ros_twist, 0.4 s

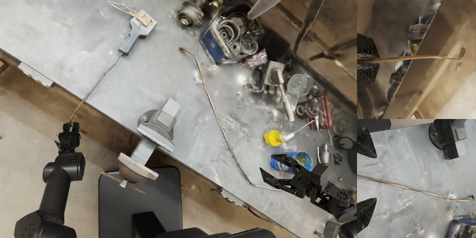R 230 -346 209, 46 34 -82, 59 -81 0, 69. L 438 397 -272, 62 5 -79, -7 100 0, 7. Camera 311 219 905, 12 -31 -94, -4 -95 30

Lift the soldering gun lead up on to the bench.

right_twist: {linear: {x: 0.000, y: 0.000, z: 0.000}, angular: {x: 0.00, y: 0.00, z: 0.00}}
right_gripper: {position: 0.070}
left_twist: {linear: {x: 0.000, y: -0.002, z: 0.002}, angular: {x: 0.00, y: 0.00, z: 0.00}}
left_gripper: {position: 0.000}
